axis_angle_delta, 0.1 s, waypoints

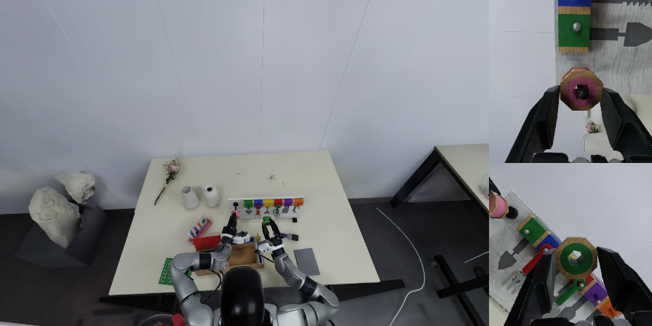R 341 -102 225, 91 30 29, 0 -70 71, 37. L 398 35 181, 96 -27 -2, -2 0 -100, 37. Camera -54 -19 1076, 65 0 -76, -4 -100 -3

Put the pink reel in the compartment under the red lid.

right position: 0.0 0.0 0.0; rotation: 0.37 -0.26 -0.89 0.2; gripper: 0.0
left position: -0.4 -0.1 -0.1; rotation: -0.99 -0.13 -0.10 0.2; gripper: 0.0
